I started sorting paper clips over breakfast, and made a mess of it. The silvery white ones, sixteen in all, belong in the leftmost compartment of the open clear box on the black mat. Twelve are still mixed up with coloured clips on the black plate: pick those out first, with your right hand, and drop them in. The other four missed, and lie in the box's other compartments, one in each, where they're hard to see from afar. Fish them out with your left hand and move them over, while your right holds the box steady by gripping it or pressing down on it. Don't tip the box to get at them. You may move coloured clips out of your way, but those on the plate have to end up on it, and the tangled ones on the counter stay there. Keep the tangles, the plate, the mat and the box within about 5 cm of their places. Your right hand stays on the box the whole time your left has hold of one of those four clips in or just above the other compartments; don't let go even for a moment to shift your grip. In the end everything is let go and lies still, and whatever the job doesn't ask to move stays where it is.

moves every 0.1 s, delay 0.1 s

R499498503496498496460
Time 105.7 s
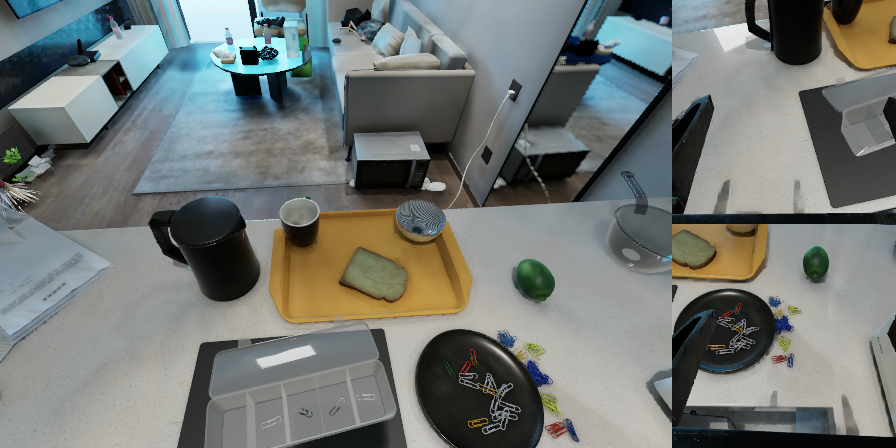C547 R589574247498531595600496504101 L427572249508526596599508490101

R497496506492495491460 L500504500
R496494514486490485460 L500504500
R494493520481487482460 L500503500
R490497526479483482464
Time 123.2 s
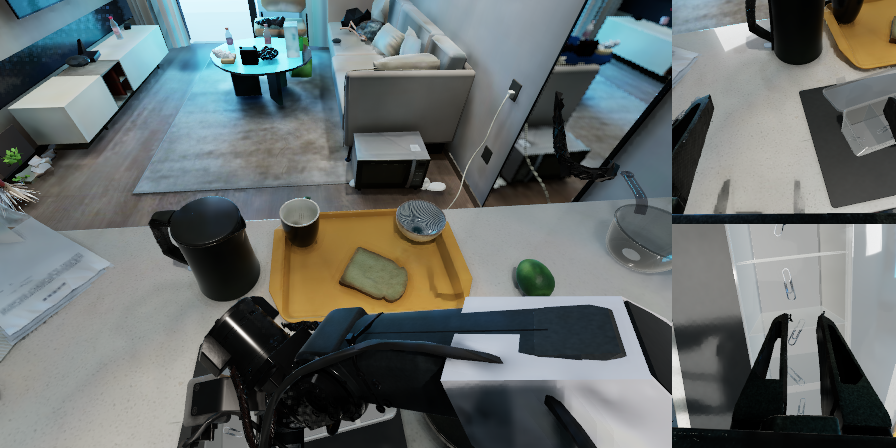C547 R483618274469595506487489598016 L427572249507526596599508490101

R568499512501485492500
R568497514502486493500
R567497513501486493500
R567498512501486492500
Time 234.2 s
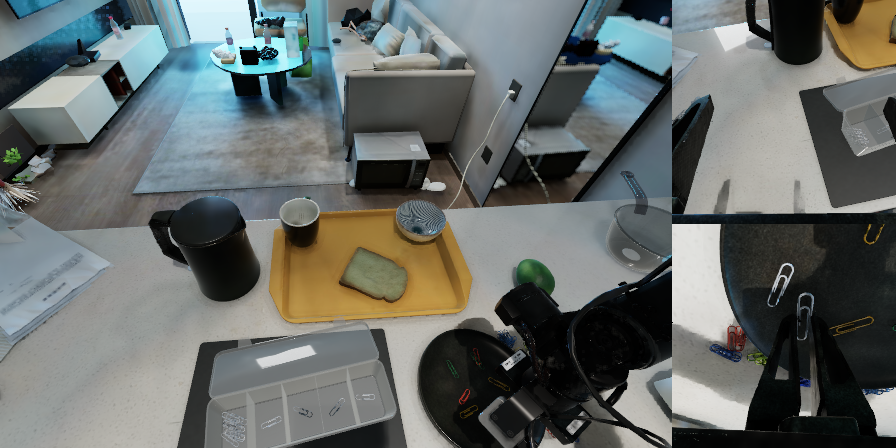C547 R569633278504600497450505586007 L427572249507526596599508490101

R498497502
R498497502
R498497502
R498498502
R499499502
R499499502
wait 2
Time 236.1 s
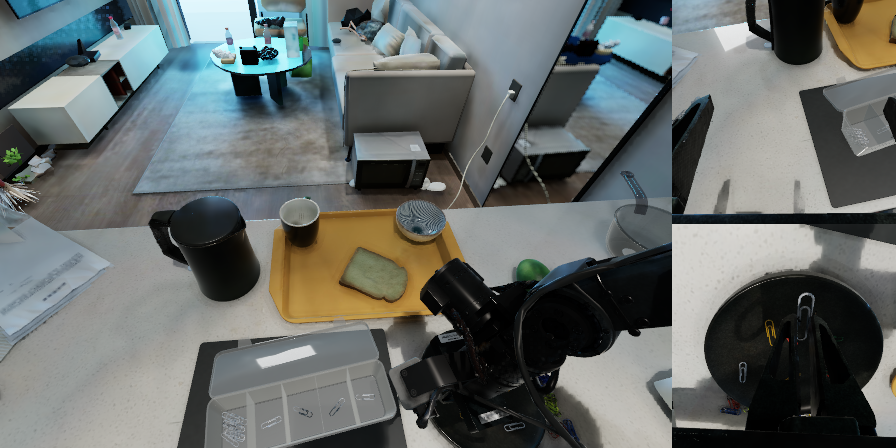C547 R529617279483599502481495598007 L427572249507526596599508490101

R430500488500509508494
R429503487500509508494
R428503487501510509494
R428503487501510509494
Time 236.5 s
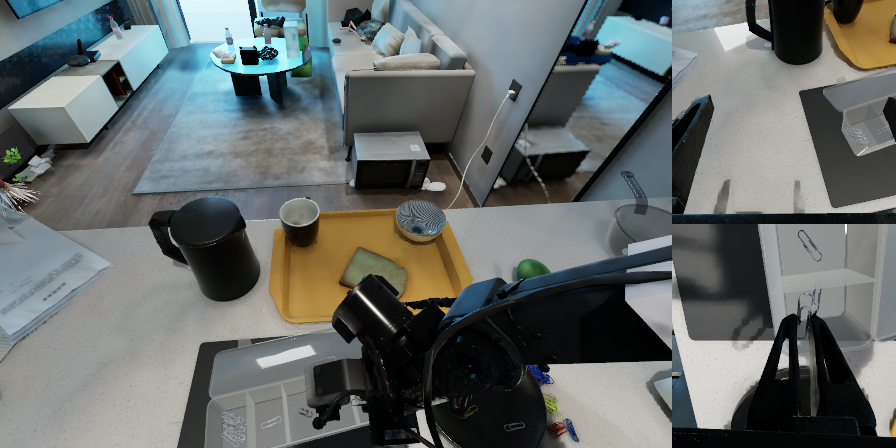C547 R502616275473596506499493600007 L427572249507526596599508490101

R428503487501510508494
R428503488501510508494
R428504487500510508494
R439516488500508507494
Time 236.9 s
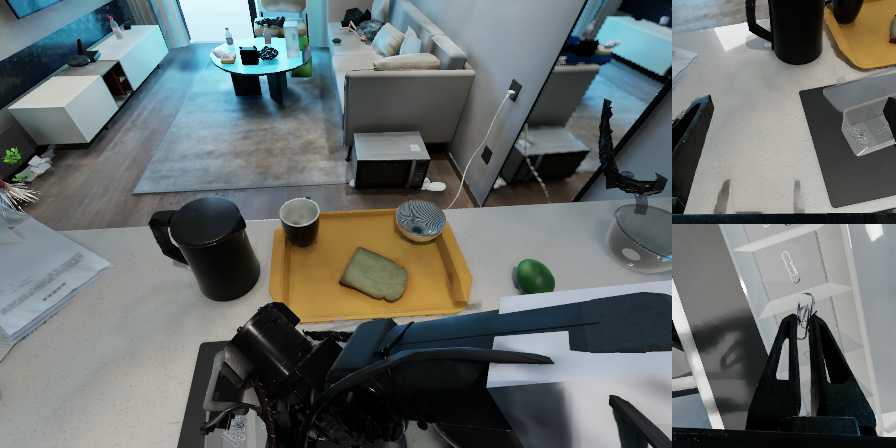C547 R473616272463592513518493598007 L427572249507526596599508490101

R449527490501506505494
R473535493500503501494
R490536496
R499527499
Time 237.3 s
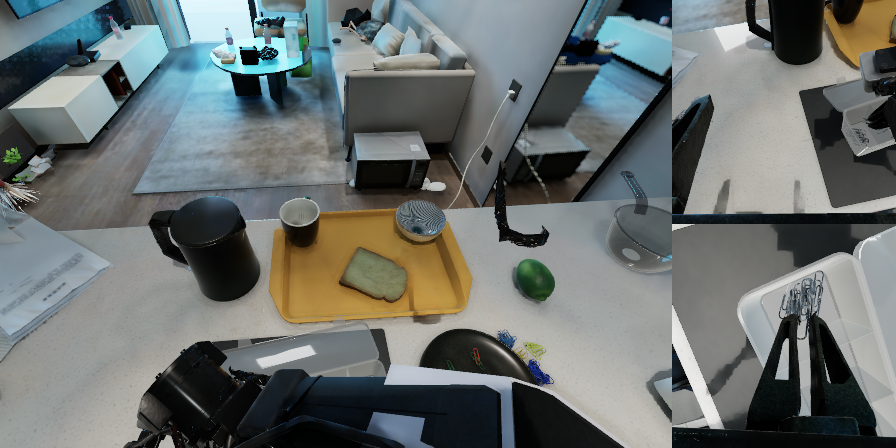C547 R460627268460590515523493597007 L427572249507526596599508490101

R501518502
R501510501500500500514
R501505501500499500510
R502504500499499500506
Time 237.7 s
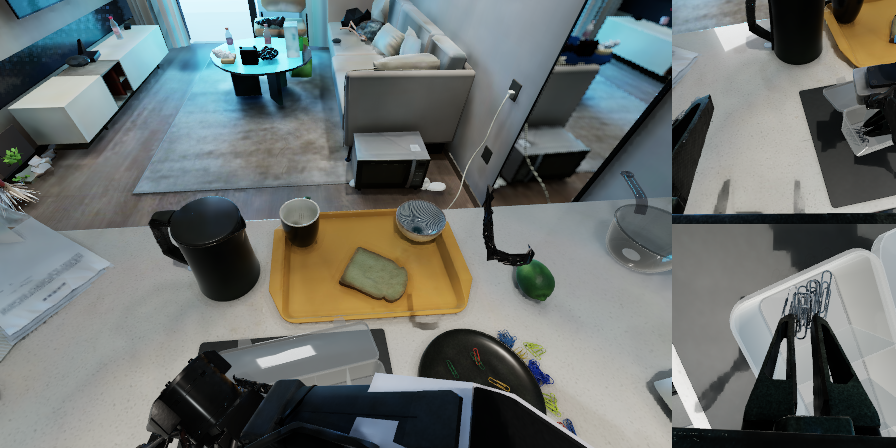C547 R460629269459590516523493597016 L427572249507526596599508490101

R502503500
R502503501
R502503500
R501502501
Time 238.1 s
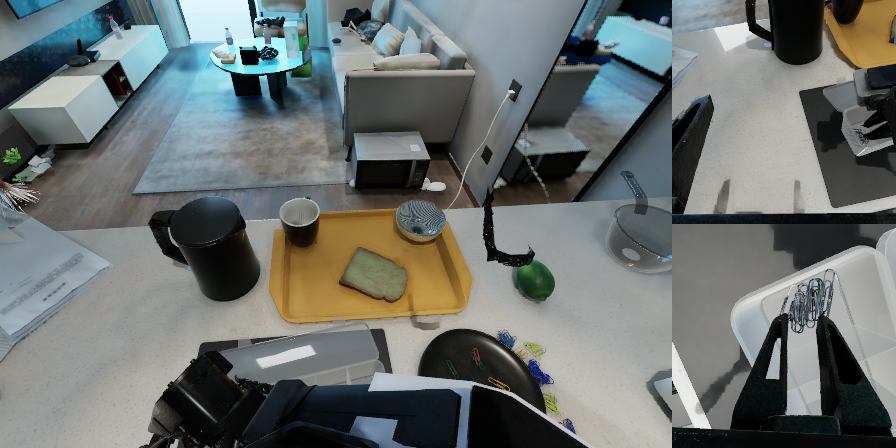C547 R460630269459590516523494597016 L427572249507526596599508490101

hold
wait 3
R501490499500499498500
R502480499499497497500
R514467501499496495500
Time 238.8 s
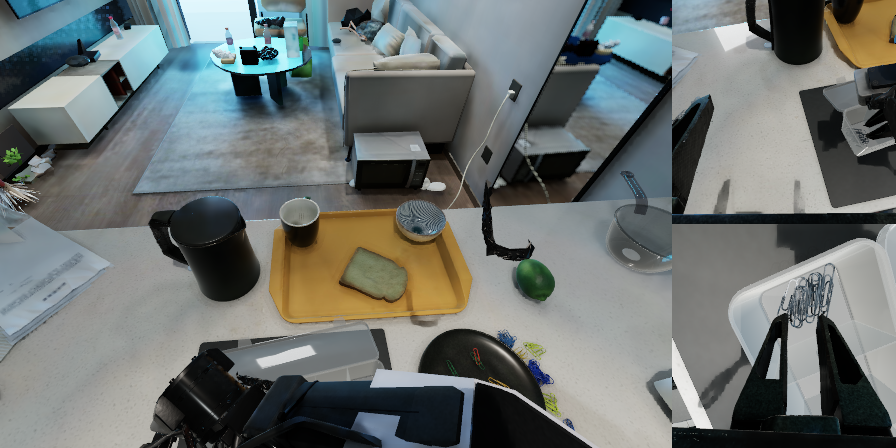C547 R462629269462592513521495598016 L427572249507526596599508490101

R527459502499495495500
R546468504499494495500
R561485505498494494500
R572498506497495491500
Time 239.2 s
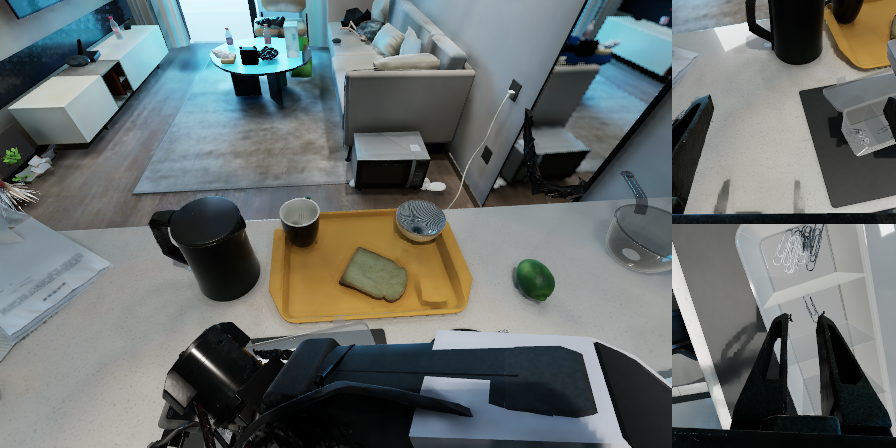C547 R477617269468594509511495599016 L427572249507526596599508490101

R573501504497496491500
R570499503498496493500
R570496504498495493500
R570497505498495493500
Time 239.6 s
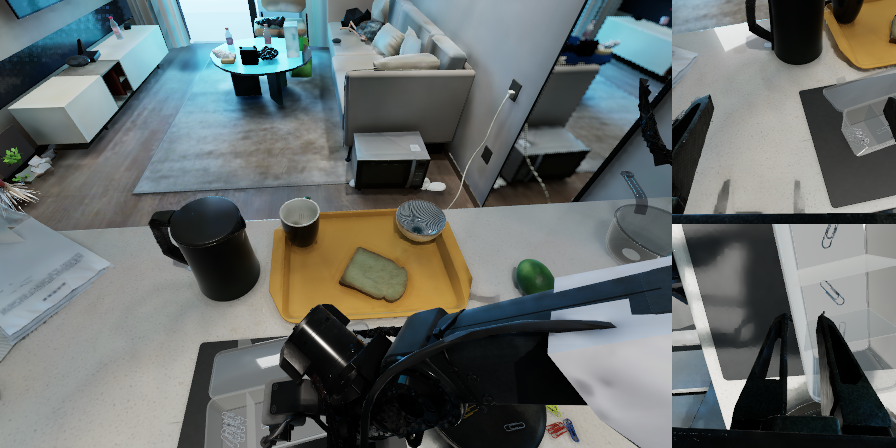C547 R505618270479598502501498600016 L427572249507526596599508490101

R570498505498496493500
R570501504498496492500
R569504504498496493500
R565512503498497493500
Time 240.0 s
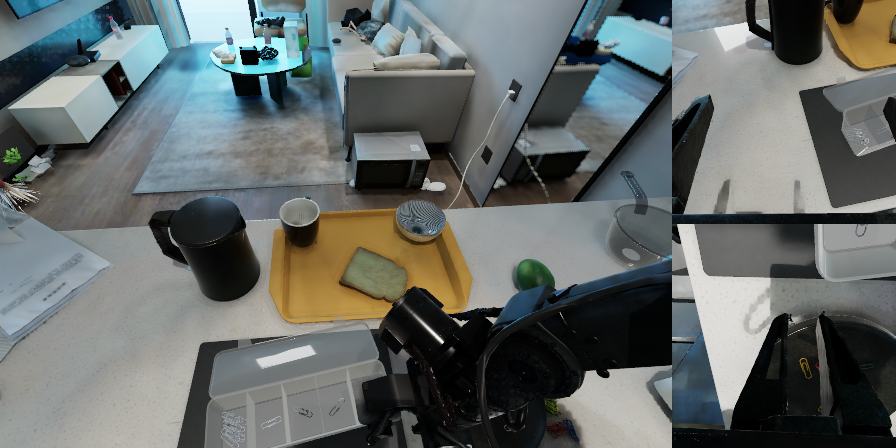C547 R532619271489599498492501600016 L427572249507526596599508490101

R562518502498497492500
R558524500497496492500
R557528500497496492500
R550526500498497493500
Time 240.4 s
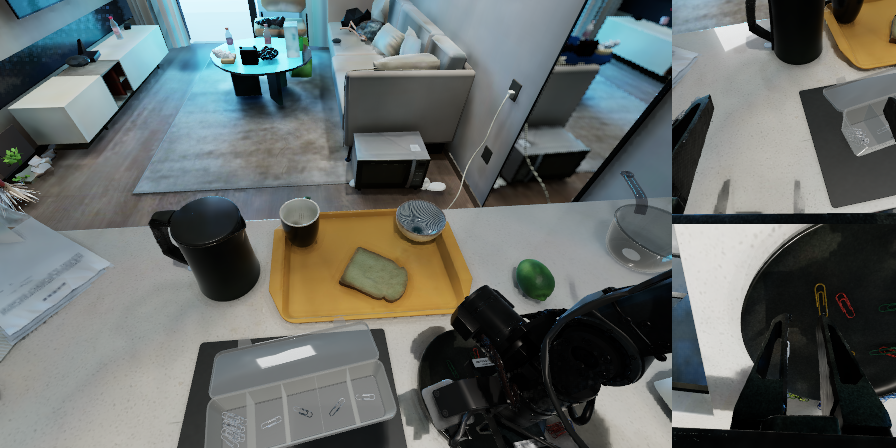C547 R554627273498600495484504599016 L427572249507526596599508490101

R543523498498498494500
R529516499498499496500
R520511499499500496500
R510505500
